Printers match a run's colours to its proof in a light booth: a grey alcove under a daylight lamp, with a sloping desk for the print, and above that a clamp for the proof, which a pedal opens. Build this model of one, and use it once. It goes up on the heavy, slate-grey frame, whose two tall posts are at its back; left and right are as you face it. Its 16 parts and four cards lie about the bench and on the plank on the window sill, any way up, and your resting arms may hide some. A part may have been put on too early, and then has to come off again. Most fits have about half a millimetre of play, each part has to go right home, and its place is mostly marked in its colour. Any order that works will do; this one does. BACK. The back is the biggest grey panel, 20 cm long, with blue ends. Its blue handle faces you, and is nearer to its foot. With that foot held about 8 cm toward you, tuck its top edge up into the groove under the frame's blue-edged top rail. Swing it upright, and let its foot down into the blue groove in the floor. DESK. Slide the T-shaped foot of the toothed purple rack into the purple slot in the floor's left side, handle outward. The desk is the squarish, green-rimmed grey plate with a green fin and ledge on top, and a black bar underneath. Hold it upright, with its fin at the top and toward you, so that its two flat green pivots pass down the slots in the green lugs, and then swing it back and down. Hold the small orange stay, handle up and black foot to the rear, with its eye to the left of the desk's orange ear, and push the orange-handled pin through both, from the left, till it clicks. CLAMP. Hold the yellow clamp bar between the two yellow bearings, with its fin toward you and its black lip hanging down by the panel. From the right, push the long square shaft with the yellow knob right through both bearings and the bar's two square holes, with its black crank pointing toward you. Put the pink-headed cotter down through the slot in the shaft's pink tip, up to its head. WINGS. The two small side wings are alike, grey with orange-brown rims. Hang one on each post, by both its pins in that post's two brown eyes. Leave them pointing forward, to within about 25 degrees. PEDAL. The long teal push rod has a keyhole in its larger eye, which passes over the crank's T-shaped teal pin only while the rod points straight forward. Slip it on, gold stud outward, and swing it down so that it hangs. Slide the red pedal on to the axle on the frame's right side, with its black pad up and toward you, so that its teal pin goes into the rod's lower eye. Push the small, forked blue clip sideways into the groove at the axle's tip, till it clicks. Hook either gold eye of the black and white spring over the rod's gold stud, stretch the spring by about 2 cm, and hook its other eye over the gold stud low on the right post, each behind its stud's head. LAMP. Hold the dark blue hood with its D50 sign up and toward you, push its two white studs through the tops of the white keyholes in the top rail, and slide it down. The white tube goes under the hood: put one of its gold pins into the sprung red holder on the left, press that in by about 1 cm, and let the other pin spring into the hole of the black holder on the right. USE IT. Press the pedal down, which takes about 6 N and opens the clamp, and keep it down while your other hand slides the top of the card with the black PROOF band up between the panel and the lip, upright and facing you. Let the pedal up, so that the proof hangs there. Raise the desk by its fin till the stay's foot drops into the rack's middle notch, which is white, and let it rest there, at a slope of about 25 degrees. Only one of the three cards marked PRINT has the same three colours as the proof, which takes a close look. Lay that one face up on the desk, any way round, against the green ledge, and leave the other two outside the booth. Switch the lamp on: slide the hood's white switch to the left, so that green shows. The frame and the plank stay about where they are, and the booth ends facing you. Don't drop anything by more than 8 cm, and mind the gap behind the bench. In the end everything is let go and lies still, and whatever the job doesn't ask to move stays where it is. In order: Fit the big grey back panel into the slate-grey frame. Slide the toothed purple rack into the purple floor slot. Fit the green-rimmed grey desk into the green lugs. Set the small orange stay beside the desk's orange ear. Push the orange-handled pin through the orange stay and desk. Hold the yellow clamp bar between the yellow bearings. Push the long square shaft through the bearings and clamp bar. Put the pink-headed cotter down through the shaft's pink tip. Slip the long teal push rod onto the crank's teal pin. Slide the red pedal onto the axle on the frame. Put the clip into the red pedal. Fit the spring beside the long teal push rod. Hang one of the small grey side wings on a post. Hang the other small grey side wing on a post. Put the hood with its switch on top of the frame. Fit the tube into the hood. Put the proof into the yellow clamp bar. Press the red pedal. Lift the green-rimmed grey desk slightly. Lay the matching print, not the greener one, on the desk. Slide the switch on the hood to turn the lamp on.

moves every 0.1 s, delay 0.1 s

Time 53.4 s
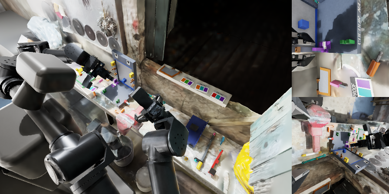C551 R499647359464561571568464564107e508634240 L441685444533587538425499567022e341630427

L434500543495500508500e464471491
L419496542493499509500e460465487
L414488535491498508500e461464483
L418481525491496506500e466466481
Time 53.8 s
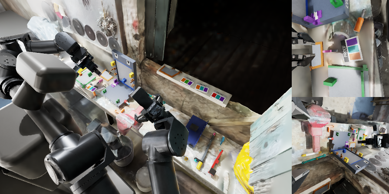C551 R499647359464561571568464564107e508634240 L415685457524593528427498569022e329620423

L433480516492496504500e474473483
L457486508495497503500e485484489
L482494504e494494495
L497499501
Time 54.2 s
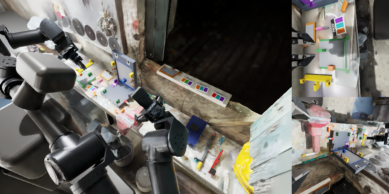C551 R499647359464561571568464564107e508634240 L392679462518596520425500566022e319610417

hold
hold
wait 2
L502513503e503504502
L507536508e508513506
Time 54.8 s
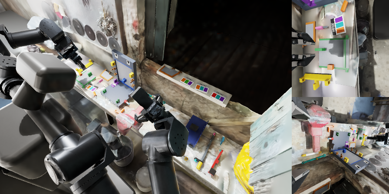C551 R499647359464561571568464564107e508634240 L392679463518596520425500566022e319610417

L507543506e510516507
L503526499e505510503
L500508499
hold
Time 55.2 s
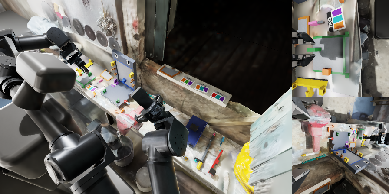C551 R499647359464561571568464564107e508634240 L394691465517596520425500566022e322614419

hold
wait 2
L501504501
L501507502
L501508501
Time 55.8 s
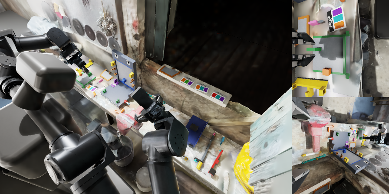C551 R499647359464561571568464564107e508634240 L394691466518596520425500566022e322615419

L500508500
L500508500
L500507501
L501506500
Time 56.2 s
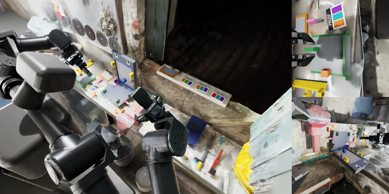C551 R499647359464561571568464564107e508634240 L395694466518596520425500566022e323616420

L501505500
L500505500
L500505500
L500505500
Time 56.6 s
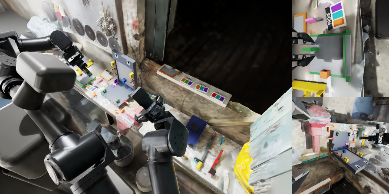C551 R499647359464561571568464564107e508634240 L395696467518596520425500566022e324617420

L500505500
L500505500
L500505500
L500505500
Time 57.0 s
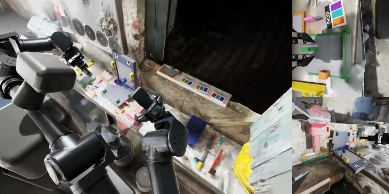C551 R499647359464561571568464564107e508634240 L395697467518596520425500566022e324617420

L500505500
L500504500
L500504500
L500504500
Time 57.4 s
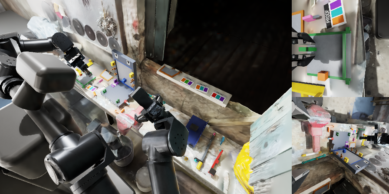C551 R499647359464561571568464564107e508634240 L395699467518596520425500566022e324618420

L500503500500500499477
L500502500500500499477
L498502499500500500487
L498502499500500501491
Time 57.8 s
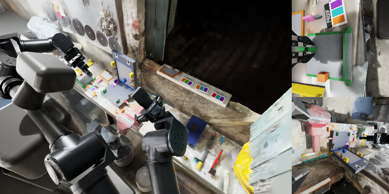C551 R499647359464561571568464564107e508634240 L396699468519596520424501566010e324618420

L498502499500500501491
L498501498499500501491
L499501498
hold
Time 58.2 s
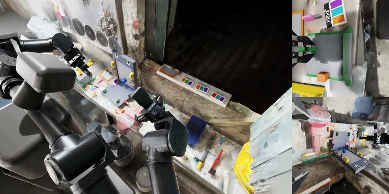C551 R499647359464561571568464564107e508634240 L396699468518596520424501565010e324618420

hold
hold
L500492500
L500482500
L501466503
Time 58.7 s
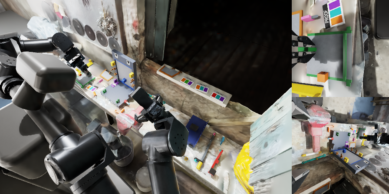C551 R499647359464561571568464564107e508634240 L395698466517597518425501566010e324618421

L501454505
L502467506502500498491
L503486505502500498491
L501497502
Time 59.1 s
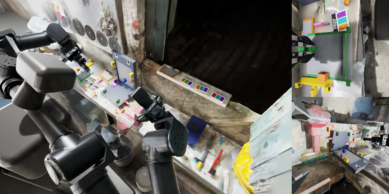C551 R499647359464561571568464564107e508634240 L395687467518597519425501566010e324615420

L501497501
L501497501
L501497502
L501498501
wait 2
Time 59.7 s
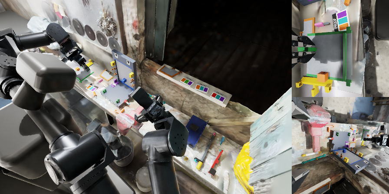C551 R499647359464561571568464564107e508634240 L395686467518596519425501566010e323615420

hold
L499500501502500500491e499499499
L496501503505502502491e496497497
L492505503510504505491e494495496
L492504504515507506491e490492493
L493501501518510507491e488490491
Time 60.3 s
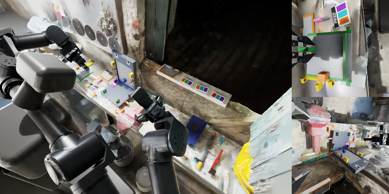C551 R499647359464561571568464564107e508634240 L393687470515594530427490568010e321613419

L497496497520512506491e486488489
L505490492522515504491e485486487
L512486484523518501491e484484485
L520483473521520499491e485483485
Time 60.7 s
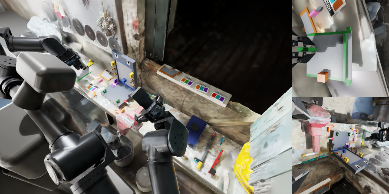C551 R499647359464561571568464564107e508634240 L394683470517581555442463572010e316608414

L525481461518521497491e486484485
L530478453516521494491e488484485
L531476448513521493491e489485486
L529476446510519493491e491486487
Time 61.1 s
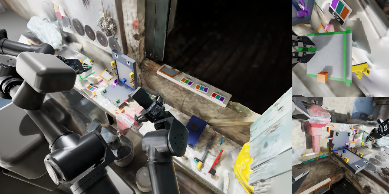C551 R499647359464561571568464564107e508634240 L405673456540562568460445574010e311602408

L524478450506516493491e493488489
L518482459504512494491e495491491
L510489474502507496491e497495495
L505496489501503498491e499498498
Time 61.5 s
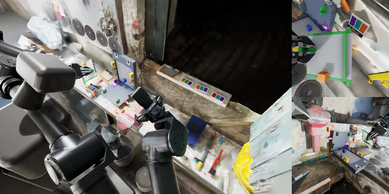C551 R499647359464561571568464564107e508634240 L414665439558551563470442575010e308598404

L501499497
hold
hold
hold
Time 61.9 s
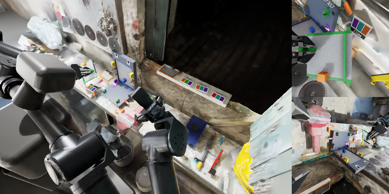C551 R499647359464561571568464564107e508634240 L415664437559550563470441575010e308597404

hold
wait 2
L504499501501500498491e501503503
L512498505502499494491e505511508
L522498507503498488491e510522516
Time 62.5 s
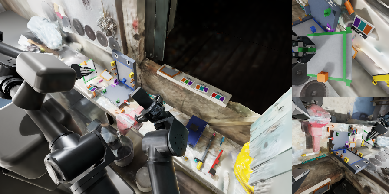C551 R499647359464561571568464564107e508634240 L416663438561548563469441574010e309599405

L531498508505497483491e515533522
L535501503505497480491e521542525
L537504495504497477491e527548524
L536505487503496474491e532552522
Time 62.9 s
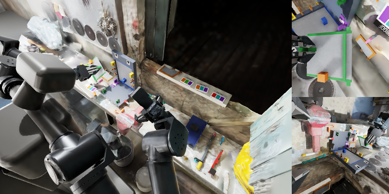C551 R499647359464561571568464564107e508634240 L429660440568524570450445567010e315612413

L532509475500497474491e537555518
L526515463497498475491e539555511
L521516456495499476491e541553506
L517516451493500478491e540549501
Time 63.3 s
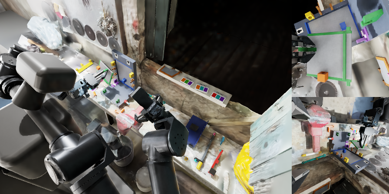C551 R499647359464561571568464564107e508634240 L440660430567495574429468563010e329632419

L511515451493501481491e537542497
L507513455493502484491e532534494
L504511464494502488491e524525494
L503508477496502493491e515515495
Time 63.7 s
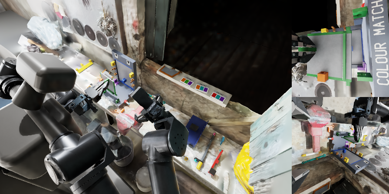C551 R499647359464561571568464564107e508634240 L444664413564483575424494565010e343648419

L502505490498501498491e506506498
L501503497
hold
hold
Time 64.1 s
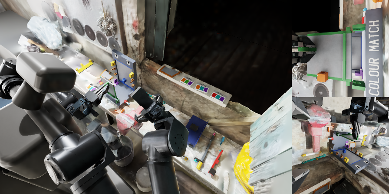C551 R499647359464561571568464564107e508634240 L445665409564482574424499565010e346651418

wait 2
L500503500
L500505500
L500505499
L500504499e493505494
L500503500e491505493
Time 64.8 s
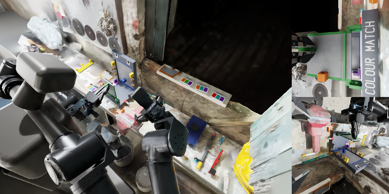C551 R499647359464561571568464564107e508634240 L445667408565482574425499566010e346652417

L499503501
L499503501
L500503500
L500503500
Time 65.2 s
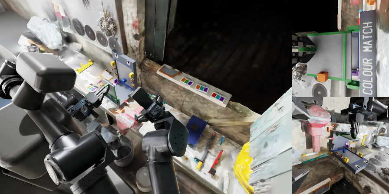C551 R499647359464561571568464564107e508634240 L445668408564482574424499565010e344654415

L500503500e494503494
L500503500e493504493
L499504500
L500504500
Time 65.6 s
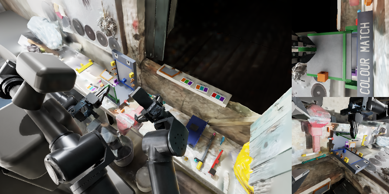C551 R499647359464561571568464564107e508634240 L445669408565482574424499565010e343655413

L500504500
L500504500
L500503500
L500503500
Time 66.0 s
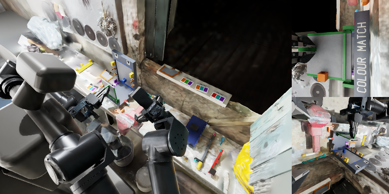C551 R499647359464561571568464564107e508634240 L444671408564482574424499565010e343655413

L500503500e495503495
L501503500e495503495
L500503500
L500502500
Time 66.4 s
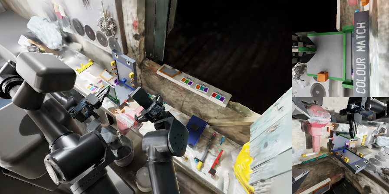C551 R499647359464561571568464564107e508634240 L444671408564481574424500565010e342656412

L500502500
L500502500
L500502500
L500502500
L500502500
L503502503497501504491
L505501505494501506491
L503501504496501504491
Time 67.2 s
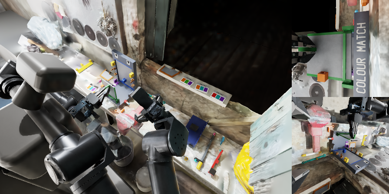C551 R499647359464561571568464564107e508634240 L445671409565485575425500566010e342656412

L503501503496500504491
L504502504495500505491
L504501504495500505491
L503501504496501504491
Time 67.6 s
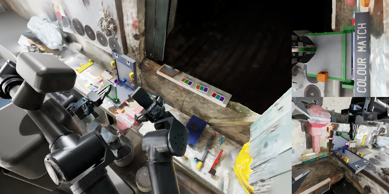C551 R499647359464561571568464564107e508634240 L446671411565493575424500565010e341654413

L503501503496501504491e495499499
L503501503496500504491e496500498
L502502503496500503491
L502502502497500503491
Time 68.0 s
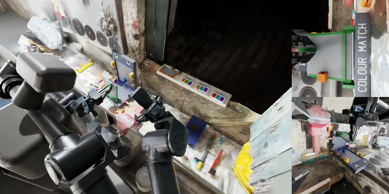C551 R499647359464561571568464564107e508634240 L448671412566501575425500566010e341653414

L502502502497500503491
L503502503496501504491
L503502503496501504491
L502502502497500503491
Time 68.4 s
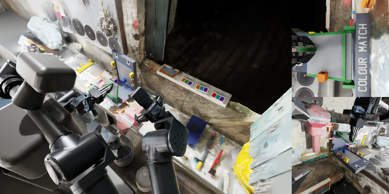C551 R499647359464561571568464564107e508634240 L449671413566507575425500566010e341652414

L502502502497500503491
L502502502497500503491
L502502502497501503491
L502502502496501503491
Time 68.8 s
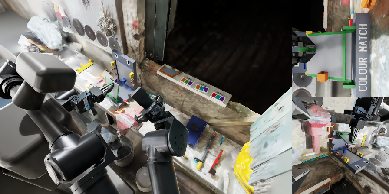C551 R499647359464561571568464564107e508634240 L449671414565512575425500566010e341651415

L502502502497500503491
hold
hold
hold
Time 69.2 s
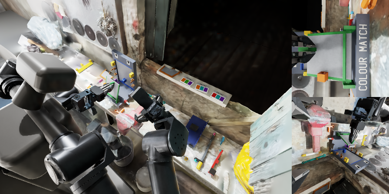C551 R499647359464561571568464564107e508634240 L450671415565516574425500566010e342650416

hold
L503502503496500504491
L505503506492500507491
L506503507491501508491
L504503504494501505491
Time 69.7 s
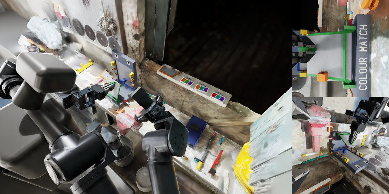C551 R499647359464561571568464564107e508634240 L452672416564525573425500566010e343649418

L504503504495500505491
L505505505493500507491
L506505506491500508491
L504504504494500506491
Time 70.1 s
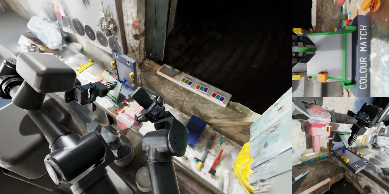C551 R499647359464561571568464564107e508634240 L453673419561537570425500566010e345647420

L504504504494500506491
L505506505492500507491
L505506506492501508491
L503504504494501505491
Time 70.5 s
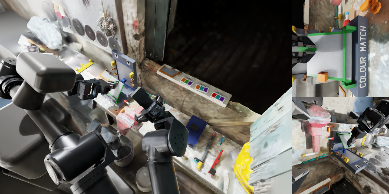C551 R499647359464561571568464564107e508634240 L455674421557549566425500566010e348645423

L503505504494500505491
L504507505492500507491
L505507506492500508491
L504505504494500506491
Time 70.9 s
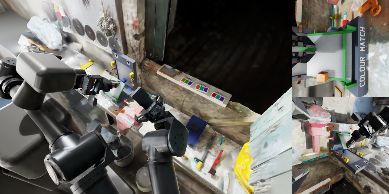C551 R499647359464561571568464564107e508634240 L457676423553560560425500566010e350642425

L503506503494500506491
L504507504493500507491
L504508504492500508491
L503506503494500505491
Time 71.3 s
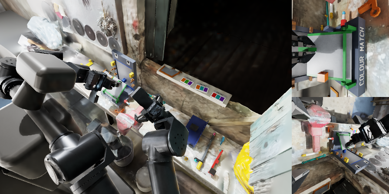C551 R499647359464561571568464564107e508634240 L458678425547570554425500566010e354641426

L503507503494501505491
L503509503492501507491
L504509504491500508491
L502507502494500506491
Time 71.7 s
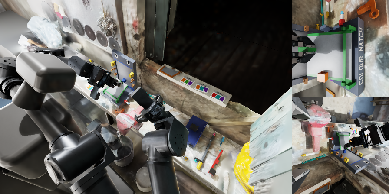C551 R499647359464561571568464564107e508634240 L460681426541579546425500566010e358639428

L502507502494500506491
L502508502493500507491
L502508502493500507491
L502507501494501505491
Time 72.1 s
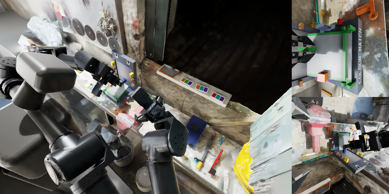C551 R499647359464561571568464564107e508634240 L461683428534586539424500566010e362638429

L502507501494501505491
L501507501494500505491
L501507501495500505491
L501506500496500504491
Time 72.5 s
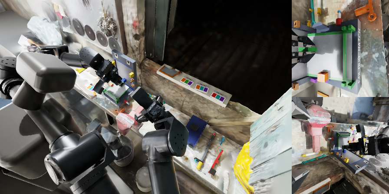C551 R499647359464561571568464564107e508634240 L462686428528591531425501566010e366637430

L501506500496500504491e507492503
L501505500496501504491e507492503
L500504500497501503491
L500504499497500503491
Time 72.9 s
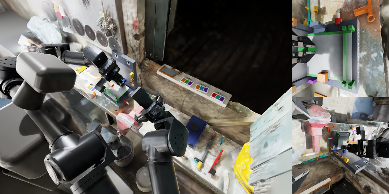C551 R499647359464561571568464564107e508634240 L462688429523594526425500566010e369635430

L500504499497500503491
L500505499497501503491
L500505499497501503491
L500505499497500503491
